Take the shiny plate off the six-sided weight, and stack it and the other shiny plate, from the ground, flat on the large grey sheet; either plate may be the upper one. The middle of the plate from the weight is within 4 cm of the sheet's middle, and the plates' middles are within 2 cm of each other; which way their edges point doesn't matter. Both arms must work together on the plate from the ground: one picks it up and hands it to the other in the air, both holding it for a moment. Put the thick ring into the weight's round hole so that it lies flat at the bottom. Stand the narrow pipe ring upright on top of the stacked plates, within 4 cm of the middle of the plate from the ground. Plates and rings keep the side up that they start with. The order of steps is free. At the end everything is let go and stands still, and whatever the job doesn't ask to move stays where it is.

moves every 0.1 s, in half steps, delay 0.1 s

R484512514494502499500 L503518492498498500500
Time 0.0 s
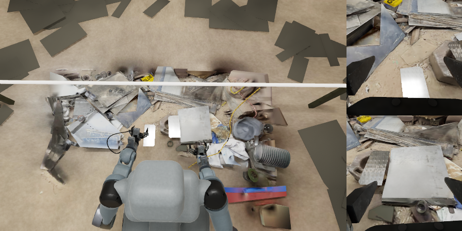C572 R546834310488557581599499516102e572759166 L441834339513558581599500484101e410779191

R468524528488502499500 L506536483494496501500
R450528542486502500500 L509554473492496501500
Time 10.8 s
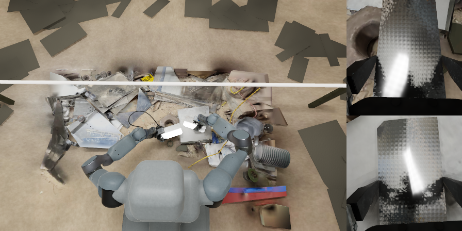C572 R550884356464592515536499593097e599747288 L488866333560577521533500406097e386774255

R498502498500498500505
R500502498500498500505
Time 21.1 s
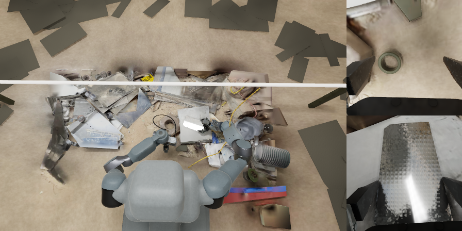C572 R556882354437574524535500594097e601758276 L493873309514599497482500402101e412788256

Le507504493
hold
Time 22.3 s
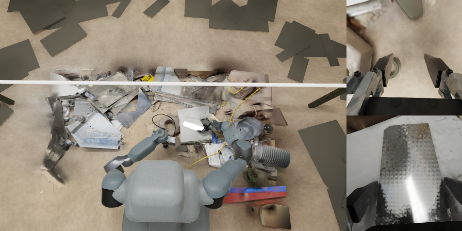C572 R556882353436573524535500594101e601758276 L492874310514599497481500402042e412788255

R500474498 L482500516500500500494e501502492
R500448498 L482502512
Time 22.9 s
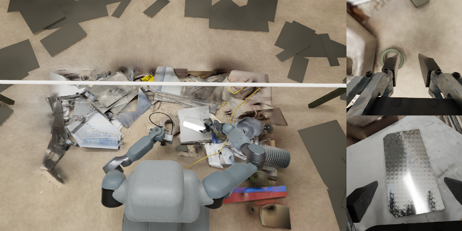C572 R560870349445577533552501585101e616746266 L487874314514599497481500402030e411788255

R478490437490532499500 L475510521
R483490439490534497500 L478516517
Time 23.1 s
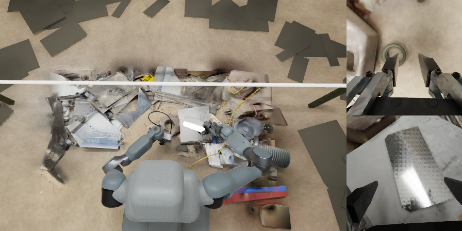C572 R559870345449579536560502580101e619743261 L485875316514599497481500402030e411787255

R487492440490536497500 L485522510
R483490441490534497500e518492452 L491526507
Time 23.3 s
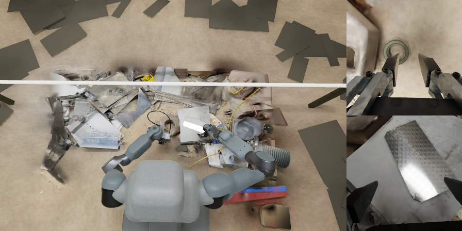C572 R559869340456581540570503571101e622741257 L483877317514599497481500402030e411787255

R487492440488534497500e514496455 L496528501
R489490442490536497500 L500528498
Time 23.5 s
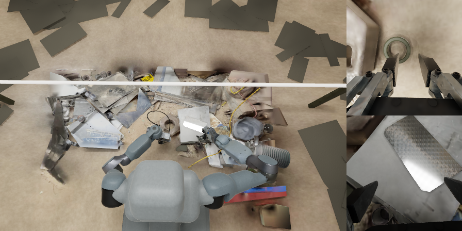C572 R559869335464583542579504561101e624740252 L483879318514599498481500402030e411788255

R489490442490536497500 L500528498
R487492440490534497500 L500526498
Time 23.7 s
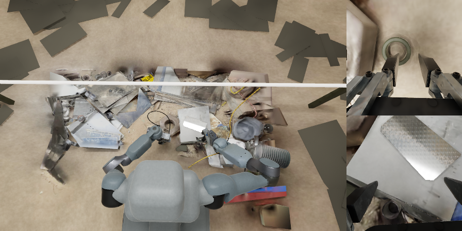C572 R559868330471585544587504549101e625740249 L483882318514599497481500402030e412788255

R489492444491534495500 L500524498
R491492444489534495500 L500522498
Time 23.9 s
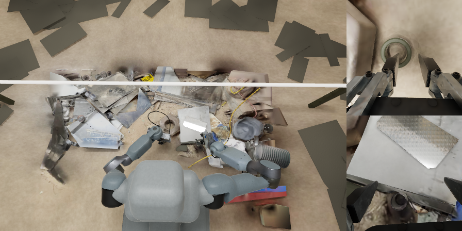C572 R560867323481587545594503534101e625740246 L482885318514599497481500402030e413788255

R489492444490534497500 L500518498
R488494450492530497500 L500516500
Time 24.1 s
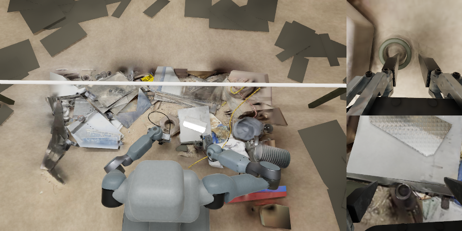C572 R560866319487589544597502524101e625741245 L483886318514599497481500402030e413789255

R487498462494520499500 L500512500
R487506474498510500500 L500506500
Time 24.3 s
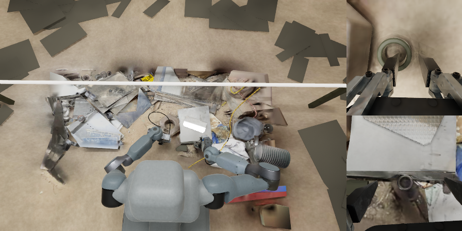C572 R559866314493590542599501513101e625742244 L482888318514599497481500402030e414789255

R495512479 L502504500
R495514477498502502500 L502504500
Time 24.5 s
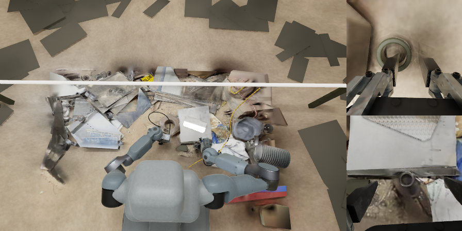C572 R559867313495590543599501511101e624743244 L482888318514599497481500402030e414789255

R496514481
R498512486498502500500e495512489 L500502500
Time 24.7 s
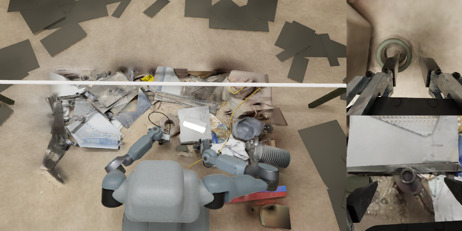C572 R559868311494590542599501511101e624743244 L482889318514599497481500402030e414789255

R496512483e495512489 L502502500
R498510486500502500500 L502504500
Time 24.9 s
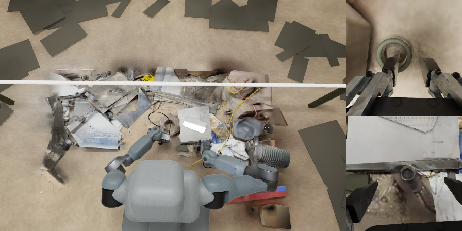C572 R559869309495591542599501510101e624744243 L482889318514599497481500402030e414789255

R500510488
R499508490
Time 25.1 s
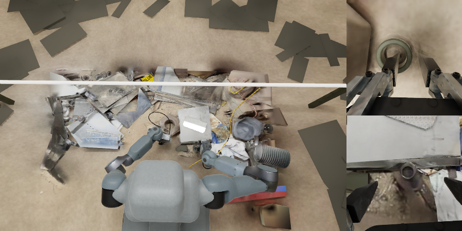C572 R559870308495591542600501509101e624745242 L483889318514599497481500402030e415789255

R497504494
R496502498
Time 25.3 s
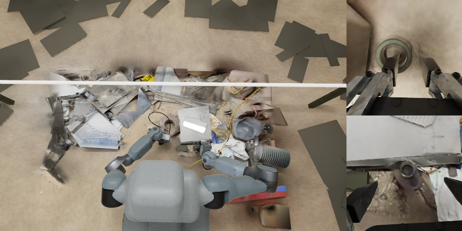C572 R559870307495591542600501509101e624745242 L483889318514599497481500402030e415789255

R496502500
hold
hold
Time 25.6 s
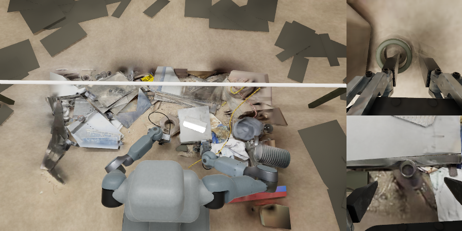C572 R559870307495591542600501509101e624745242 L483889318514599497481500402030e415789255

hold
hold
R500504500498502500462 L500500500500500500470
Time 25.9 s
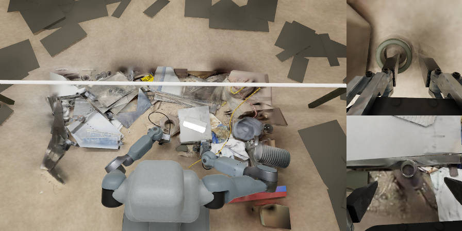C572 R558870307495591542600501509101e624745242 L483889318514599497481500402030e415789255

R500508502498502500462 L500500500500500500470
R499510506500500500470 L500500500500500500480
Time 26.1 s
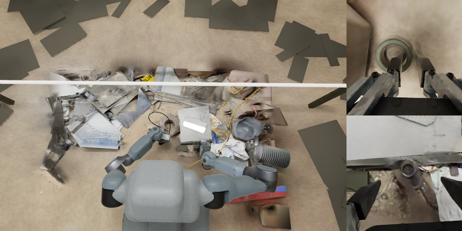C572 R558871307495591542600501509084e623746242 L483889318514599497481500402015e415789255

R501512508500500500489 L500500500500500500491
R501514510 L500500500500500500491
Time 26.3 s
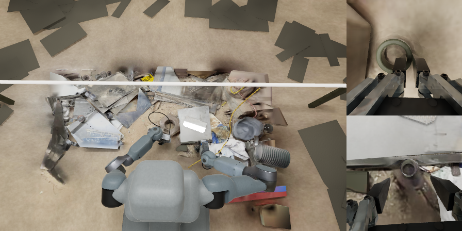C572 R558872308495591541600501509064e623747242 L483889318514599497481500402010e415789255

R501516510 L500500500500500500491
R500518512 L498472498
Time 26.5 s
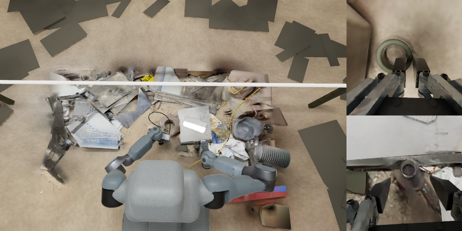C572 R558874308495591541600501509064e622748243 L483889318514599497481500402010e415789255

R500518514 L499444494
R500516514 L500424500
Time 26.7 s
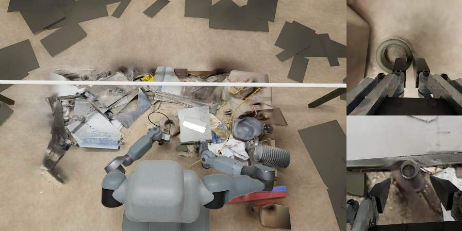C572 R558876309495591541600501508064e622749243 L482886317514599496481499402010e413789255

R500516512 L504420500
R501514510 L504420502
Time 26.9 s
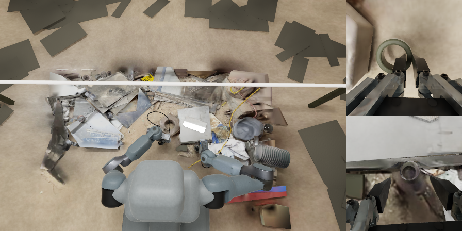C572 R558878310495591541600501508064e621750244 L482877316514599496481499402010e410787255

R501510508 L501444504
R501510508 L507452525
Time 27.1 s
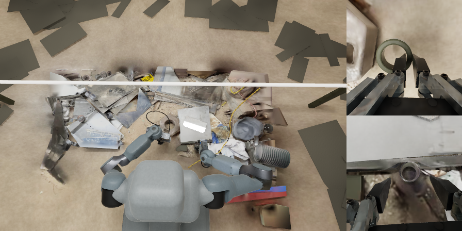C572 R558879311496591541600501508064e620751244 L483871316515599497481500402010e408787256

R501512510 L511452542
R501512510 L517446557
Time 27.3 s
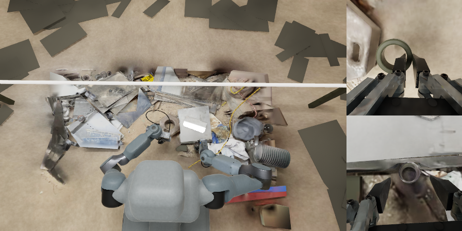C572 R558880311495591541600501509064e620752245 L484867319514599496481499402010e409786259

R501512510 L520470563
R501512510 L517494571
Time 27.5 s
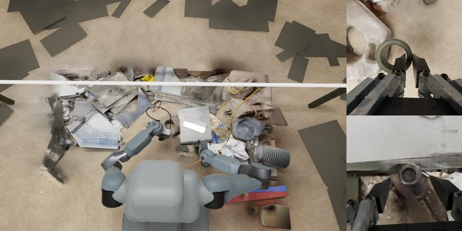C572 R558882312496591541600501509064e619753245 L486863324515599497481500402010e411785263

R501510510 L519504575e532482565
R501506508 L511502556e516480552
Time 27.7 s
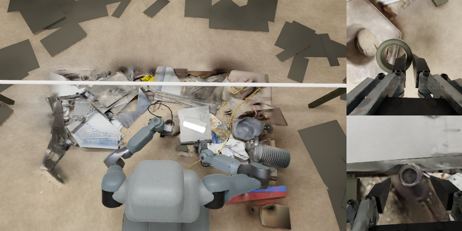C572 R558883312495591541600501509064e619754245 L488863329515599497481500402010e414784267

R499506508 L507502555
R499506508 L513506556
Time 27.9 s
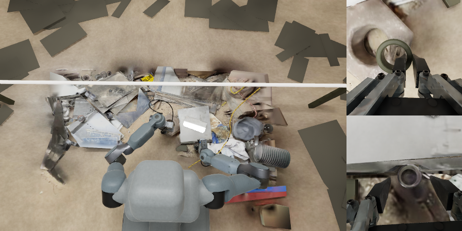C572 R558883312496591541600501508064e618754246 L489864335515599497481500402010e416782272

R501504508 L517502561
R501504506 L510502550e518476547
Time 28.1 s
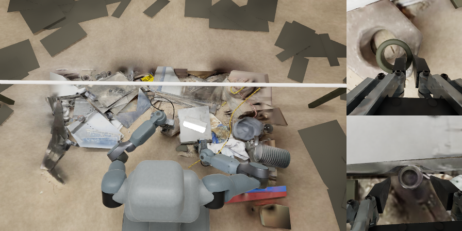C572 R558884313495591541600501509064e618755246 L491864342515599497480500402010e420781277

R501502506 L504502535e505476539
R501502504 L498508528
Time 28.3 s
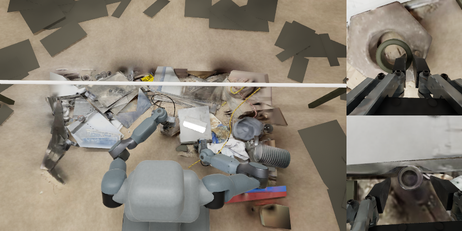C572 R558885313495591541600501509064e618755246 L492864344515599497481500402010e421779280

R501504504 L499514520
R501504504 L504514515
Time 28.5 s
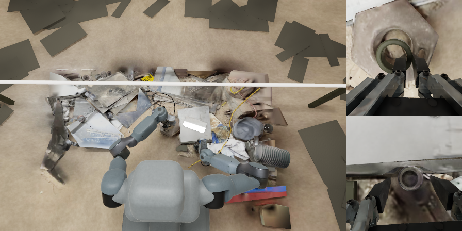C572 R557885313495591541600501509064e617755246 L492866347515599497481500402010e422778282

R503502504 L502512512e501486520
R501500504 L502510512e499484522
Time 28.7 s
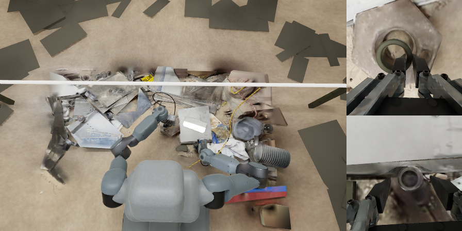C572 R558885313496591541600501509064e617756246 L493867348515599497481500402010e423778283

R499502506 L494510515
R499502506 L494510513
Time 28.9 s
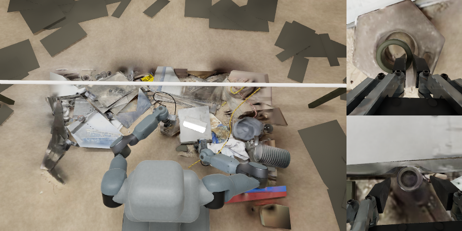C572 R558886313496591541600501509064e617756246 L493868349515599497481500402010e423776285

R499500506 L503508510
R500498504 L501504508
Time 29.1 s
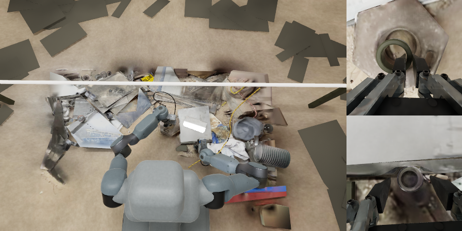C572 R558886313496591541600501509064e617756246 L493869350514599497481500402010e424776286

R500498504 L500500504e497492510
Le495492509
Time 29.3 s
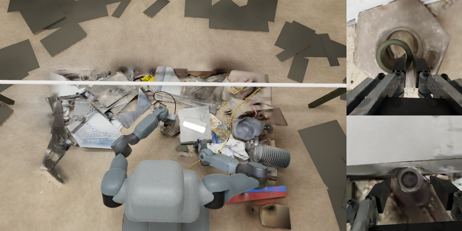C572 R558886314496591541600501509064e617756246 L494870350515599497481500402010e425776286

L495498505
L496498503
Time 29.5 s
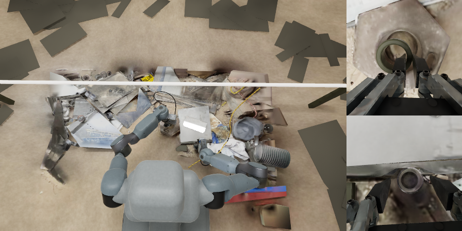C572 R558886314496591541600501509064e617756246 L494870350515599497481500402010e424775287

L498498504
L498498504
hold
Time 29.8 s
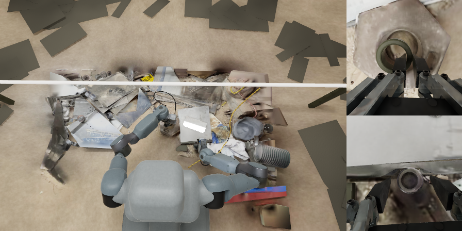C572 R558886314496591541600501509064e617756246 L494869350514599497481500402010e424775287

hold
hold
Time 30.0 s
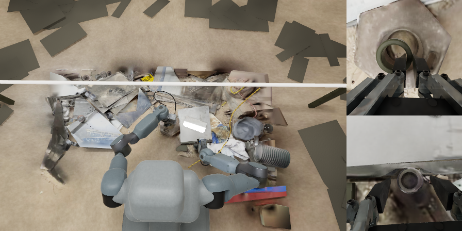C572 R558886314496591541600501509064e617756246 L493869351514599497481500402010e424775287

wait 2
R500500500500500500460 L500504500
R500500500500500500460 L502508500
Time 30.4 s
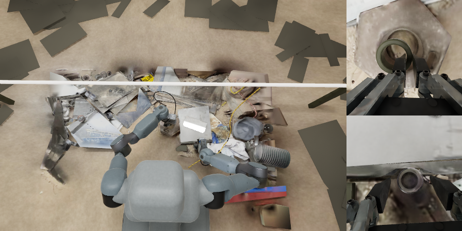C572 R558886314496591541600501509054e617756246 L493869351514599497481500402010e424775287

R500500500500500500460 L502514500
R500500500500500500465 L506516499
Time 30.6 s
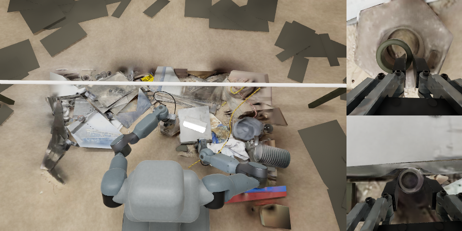C572 R558886314496591541600501509037e617756246 L493870351514599498481500402010e424775287

R500500500500500500464 L504520497
R500500500500500500464 L505522495e503494506
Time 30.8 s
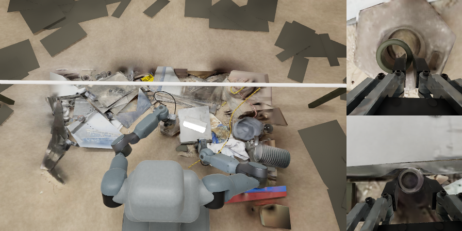C572 R558886314496591541600501509037e617756246 L493871352514599498481501402010e425775287

R500472498 L503526494e503494508
R500446498 L496526500
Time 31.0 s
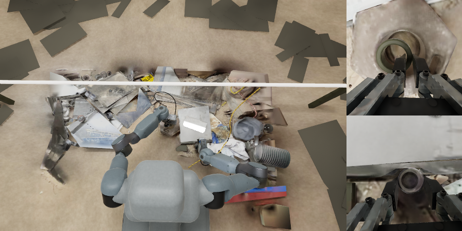C572 R558885314496591541600501509037e617755246 L494874351515599497481500402010e426775288

R498428502 L498524500
R494422503 L505522495
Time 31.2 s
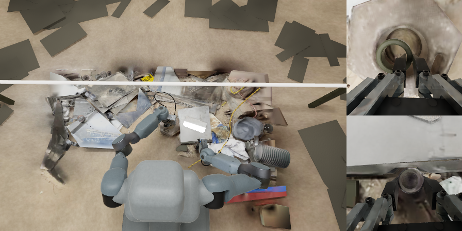C572 R558879313496591541600500509037e620752245 L493876352514599498481501402010e426775288

R494420501 L505522495
R494448503 L503516494
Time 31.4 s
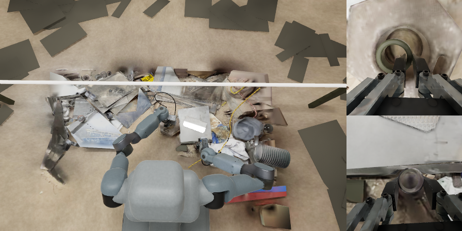C572 R558872313496591541600500509037e622748245 L493878352514599498481501402010e427775288

R488464529 L505514495
R489468553 L505518495
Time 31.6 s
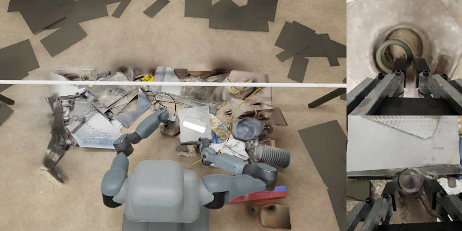C572 R558867314496591540600501509037e623746245 L493879352514599498481501402010e428775288

R487462571504500499490e490516513 L505522495
R487478575e482528516 L503520494
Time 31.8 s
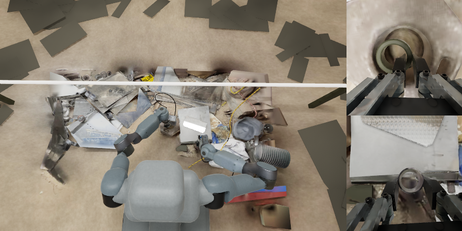C572 R556863321496591541600500509037e622747246 L493881352514599498481501402010e429775288

R487496573 L503518494e505494507
R491504575500502498490 L505518495e505494509
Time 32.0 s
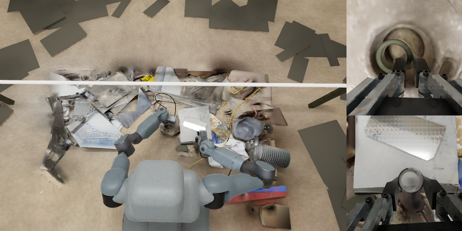C572 R555863326496591541600500510037e621749248 L493883351514599498481500402010e430775288

R497500556 L500512500
R495500556 L500510500
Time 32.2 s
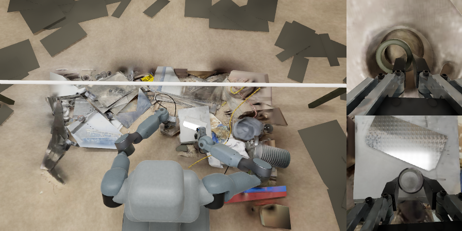C572 R554863334497591542600499509037e618752251 L493885351514599497481500402010e430775289

R492504563 L506510499
R488500581500502498490 L504514497
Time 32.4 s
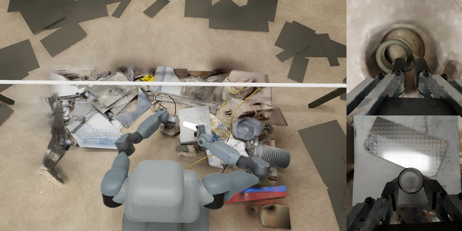C572 R553864337497591541600499510037e617754253 L493885351514599498481500402010e430775289

R495498556 L504510497
R496510550 L505508495
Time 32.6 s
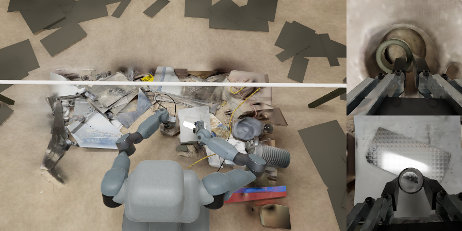C572 R552864344498591541600498509037e614756257 L493886352514599498481500402010e431775289

R496522548 L505508495
R494522552 L505510495
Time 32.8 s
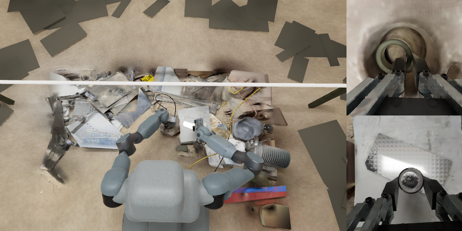C572 R551865348498591541600498509037e611758260 L493887352514599498481500402010e431775289

R499518542500500498490e479502538 L505510495
R499512526e488494533 L505506495e501492508
